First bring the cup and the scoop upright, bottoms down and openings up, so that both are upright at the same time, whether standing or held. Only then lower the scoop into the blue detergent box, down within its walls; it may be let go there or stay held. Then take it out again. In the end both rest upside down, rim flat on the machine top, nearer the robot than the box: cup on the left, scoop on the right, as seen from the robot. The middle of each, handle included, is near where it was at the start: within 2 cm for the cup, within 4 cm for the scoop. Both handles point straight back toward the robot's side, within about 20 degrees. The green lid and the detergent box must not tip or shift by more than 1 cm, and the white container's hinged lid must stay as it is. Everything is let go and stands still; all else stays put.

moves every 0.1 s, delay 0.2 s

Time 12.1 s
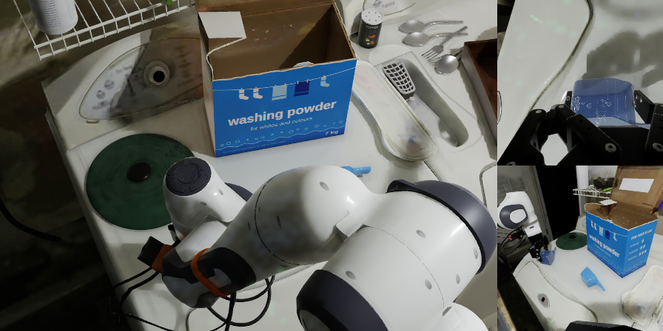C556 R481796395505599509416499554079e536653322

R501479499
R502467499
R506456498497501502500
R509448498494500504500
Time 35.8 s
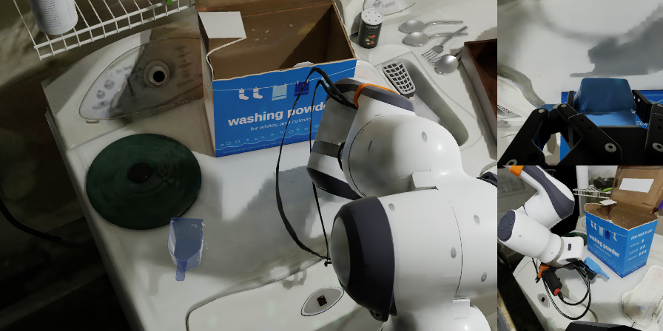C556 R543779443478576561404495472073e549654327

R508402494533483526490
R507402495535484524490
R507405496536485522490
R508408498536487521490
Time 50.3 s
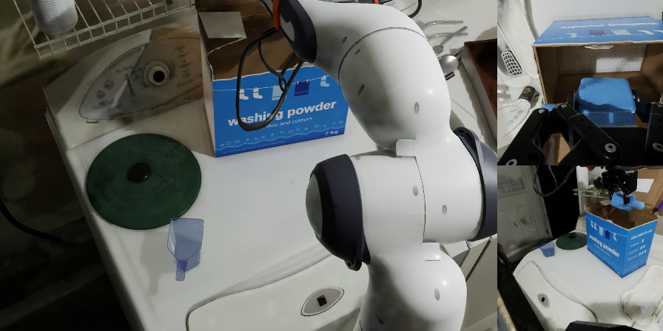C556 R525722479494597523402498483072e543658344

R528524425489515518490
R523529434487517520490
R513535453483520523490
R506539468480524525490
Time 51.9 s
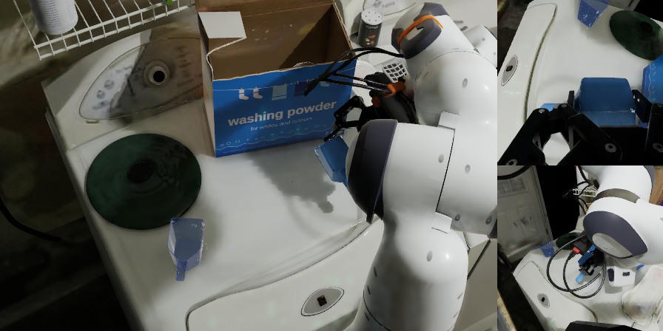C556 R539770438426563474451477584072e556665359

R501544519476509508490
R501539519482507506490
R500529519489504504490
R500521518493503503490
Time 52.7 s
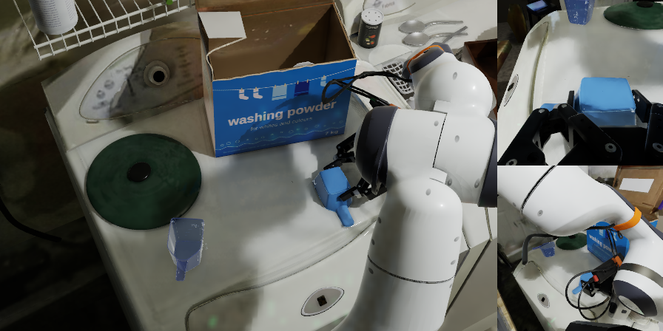C556 R540793438417543465463504593072e562685380

R499502515498502502490
R499502515498502502490
R499502515498502502490
R499502514498503502490
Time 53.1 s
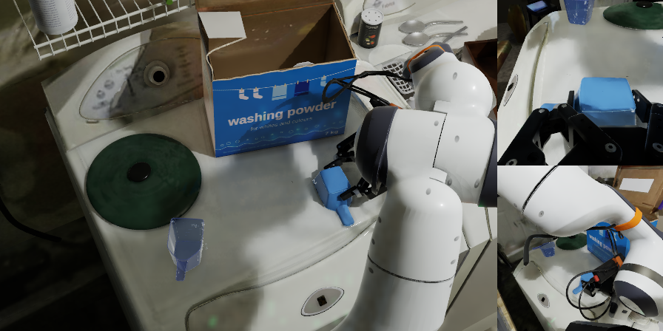C556 R540793439417543465463504593072e562685380

R499502512
R500502509
R501502508
R500502507
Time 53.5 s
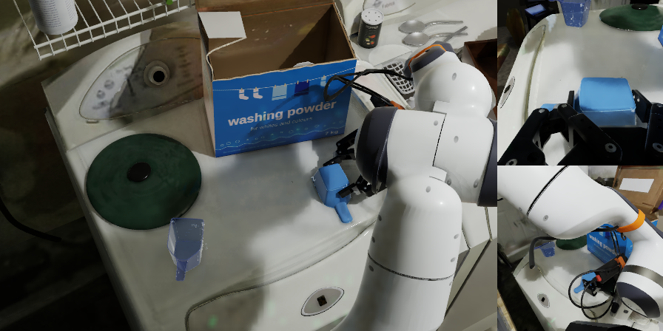C556 R540792441416541465464505593072e562687381

R500502506
R501502504
R501502502
R501502501
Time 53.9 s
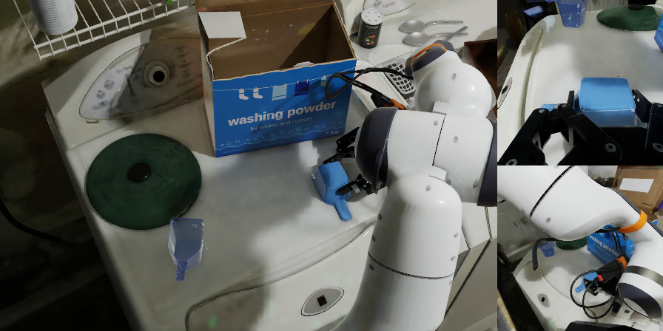C556 R540792442415541466465505594072e563688382

R501502500
R501502500
R501502500500500499515
R501501500500500499515
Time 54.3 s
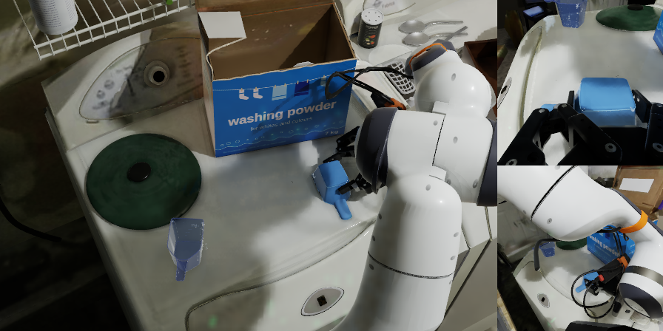C556 R540792443415540466465505594072e563688382

R502498500500500499515
R503494500501500499509
R501481499
R500470498
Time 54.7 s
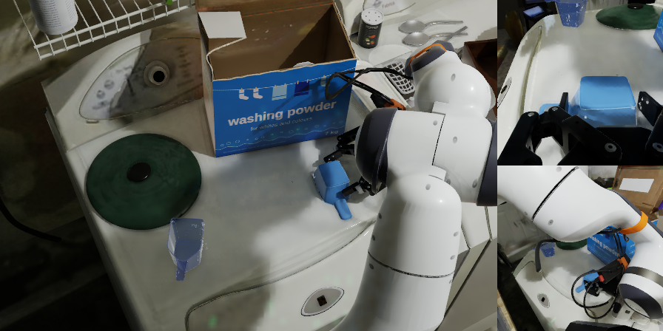C556 R540793443415540466465506594087e563688383

R490459491500501498500
R480450484500501497500
R462449473499503495500
R445452463499505492500
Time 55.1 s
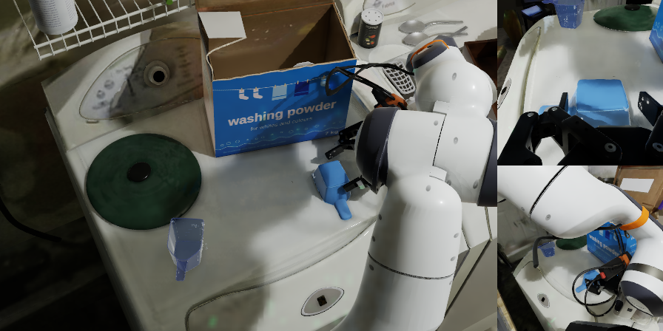C556 R540790444415542467466506594087e562686381

R430464456499509489500
R421474451499511486500
R416481446498513486500
R416485443498515485500
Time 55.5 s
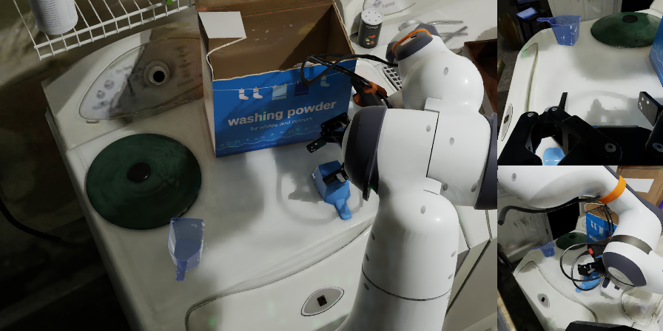C556 R526780440417547470472511595087e555674371

R419487442499516486500
R423488442499516486500
R433489445500515488500
R442489449501514489500
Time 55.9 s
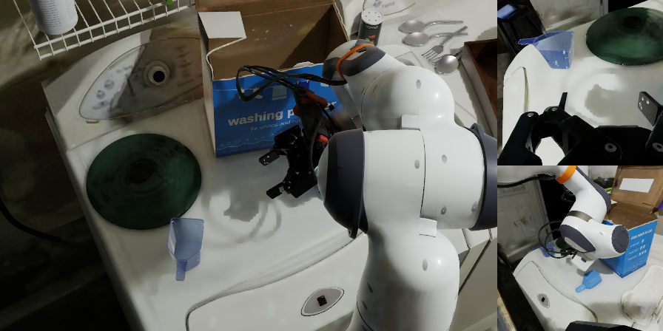C556 R501778430421557479487518597087e546661353

R458491458501511491500
R470492465502509493500
R486493475502506495500
R496494482502503497500
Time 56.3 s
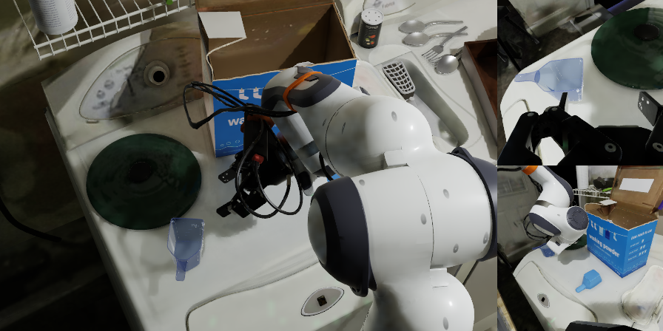C556 R481776420425565488502521598087e543656338

R502495486
R503495488
R502496489
R502495489
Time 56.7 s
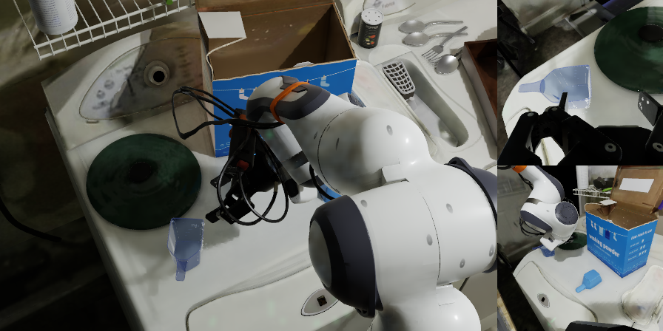C556 R479776417426567490506521598087e542654333

R501495490
R500495492
R499496495
R499498497
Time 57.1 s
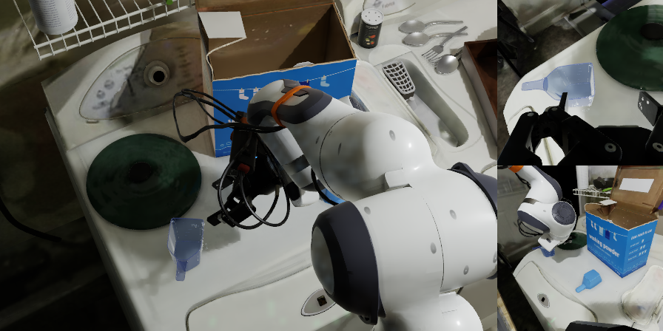C556 R479776415427568491506520598087e543654331

hold
R499502501
R499502502
R499502502
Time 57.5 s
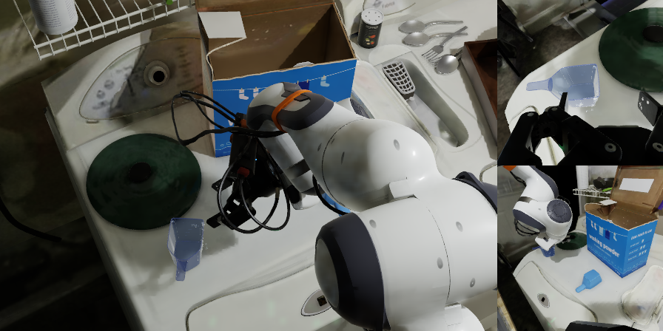C556 R479774414427568492506519598087e543654328

R499502502
R499502502
R499502503
R499502503
R499502503
R499502503
R499501503
R499500503
hold
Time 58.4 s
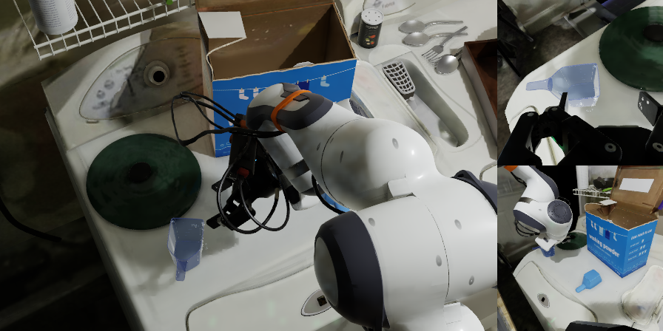C556 R479775414427568491506519598087e543654329

hold
hold
hold
hold
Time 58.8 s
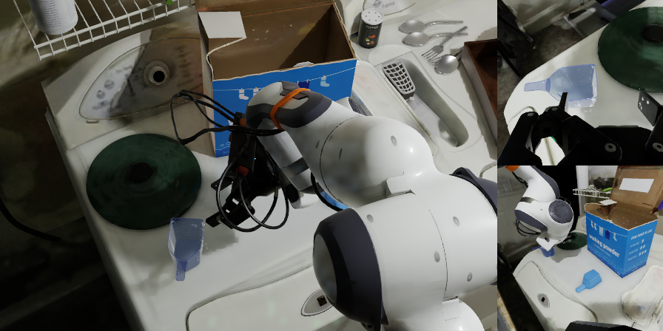C556 R479775415427568491506519598087e543654329

R498502498501499500460
R495504498501499500460
R490508497501499500460
R486512497501498499468
R482517497500498499477
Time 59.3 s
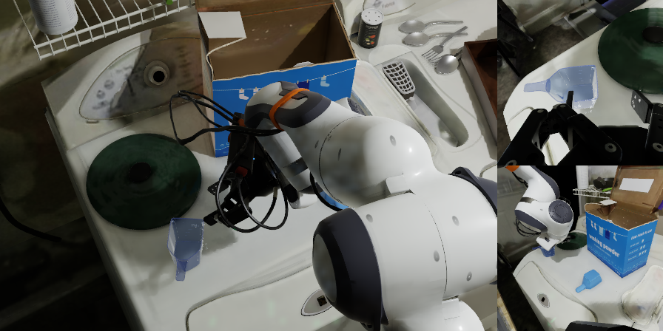C556 R478775414427568491506519598069e543654330

R479520497500498499486
R478521498
R479522499
R483519500
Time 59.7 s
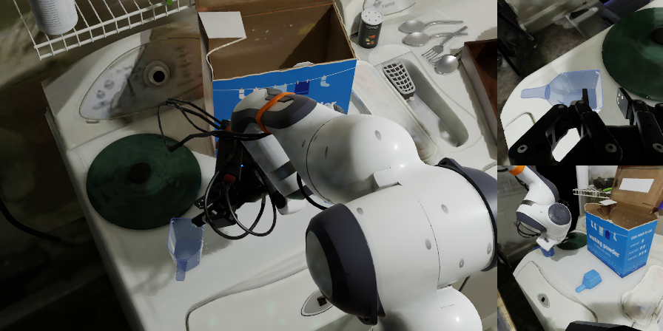C556 R473779413427568490504518598041e541654333

R486516501
R491511502
R494507502
R497504502
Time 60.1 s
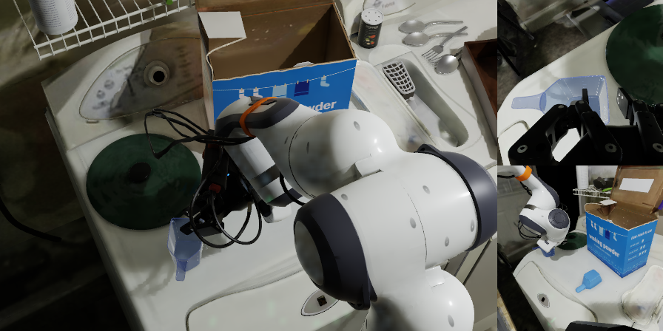C556 R467785412428568490504519598041e538656338

R499502502
hold
hold
hold
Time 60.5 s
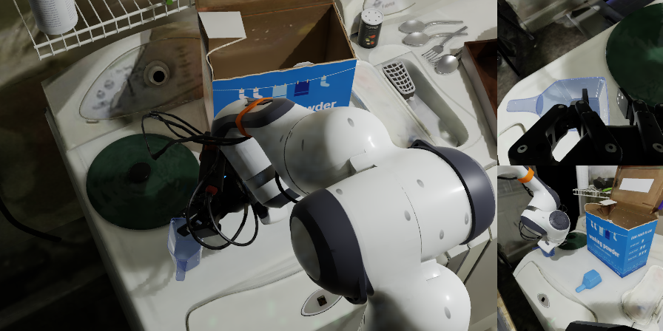C556 R466786412428568490504519598041e537656340

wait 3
R500500500500499500460
R500500500500500500460
R500500500500500500462
R500500500500500500471
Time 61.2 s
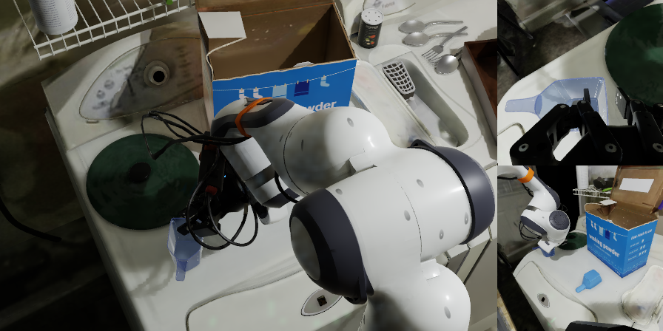C556 R466786412428568490504518598033e537656340

R500500500500500500481
R500500500500500500490
hold
hold
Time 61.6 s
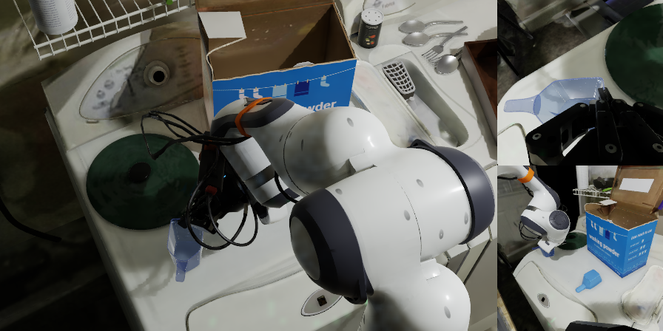C556 R466786412428568490503518598002e537656340

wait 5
R500497500501499499498
R499494500502499497498
R498489498505498492498
R497484496508496487498
R496480492511494480498
R495476489513493476498
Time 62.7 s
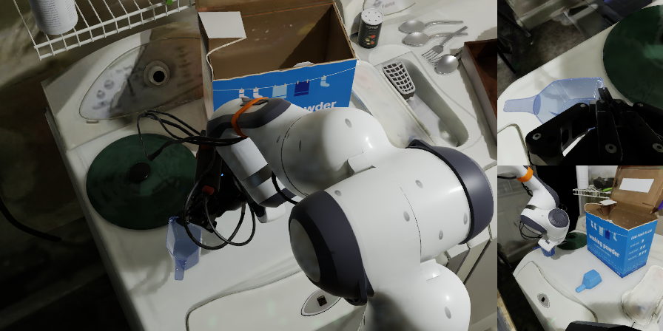C556 R465786413430571492503515599002e537656338

R494476487514493473498
R496479486515493472498
R499485486514493473498
R502491487513493474498
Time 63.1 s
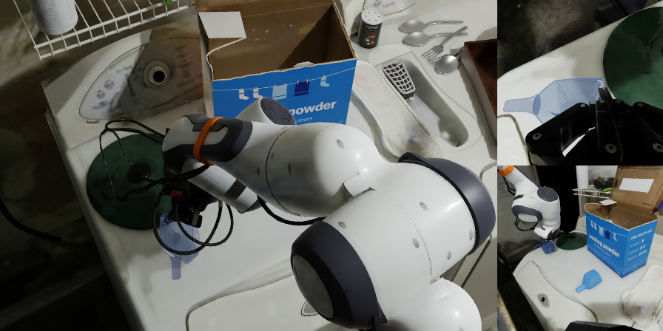C556 R461781413448586496495501600002e537655331

R505496489511494475498
R507499491511494475498
R507501494510494474498
R506502497510494474498
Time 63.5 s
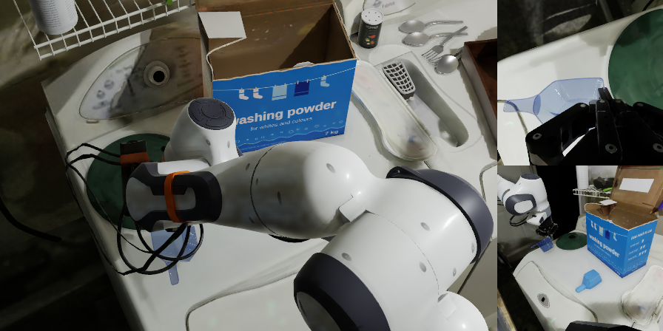C556 R458779409472596504484491598002e536654326

R506505497509493471498
R505509499508493469498
R504515501508492466498
R502519503508492464498
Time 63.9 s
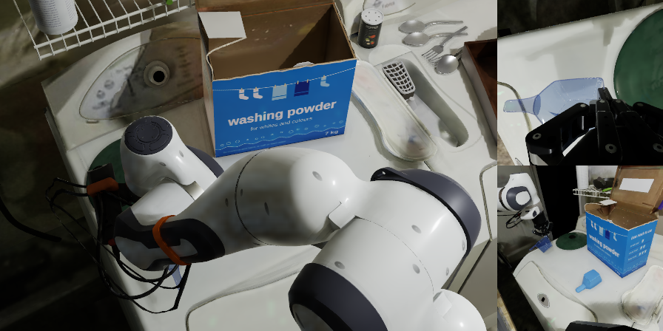C556 R457780405496599514471485594002e533654327

R501523505507492463498
R499526505507492463498
R498526506506493467498
R497526508505495471498
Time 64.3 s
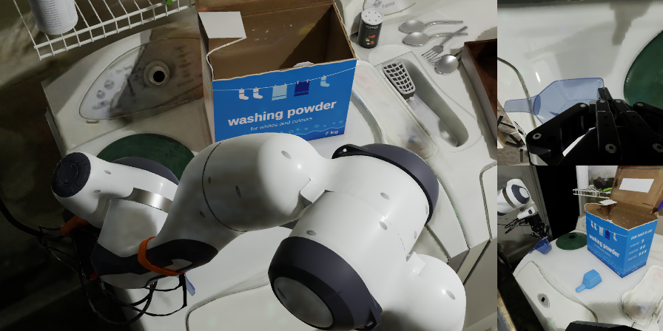C556 R457785402528593523455491589002e526658337

R499520511505497479498
R501515513505499485498
R504507515505500490498
R505503515504501494498
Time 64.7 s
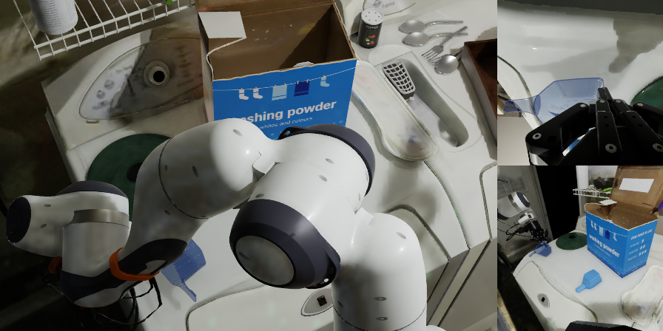C556 R456794400549583528447503585002e516666350

R506502514504501497498
R506501514504501498498
R506501513504501498498
R506501513504501498498
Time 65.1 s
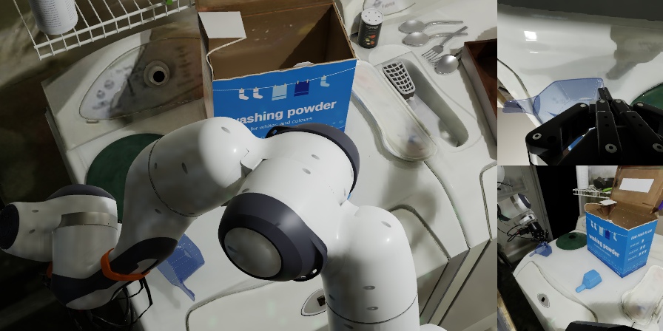C556 R455795401552580528447505585002e513669353

R506501512504501498498
R505501510503501498498
R504500506502501498498
R502500502
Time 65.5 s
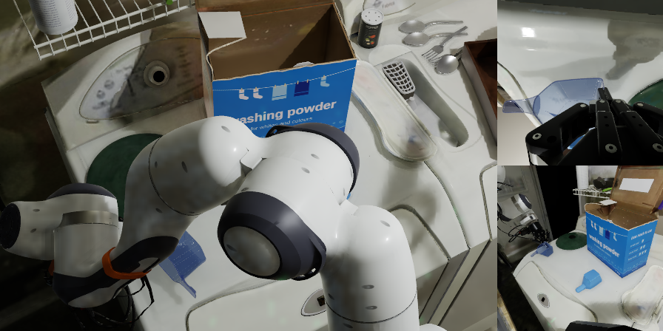C556 R456795403553579530447503585002e512669354

hold
hold
hold
hold
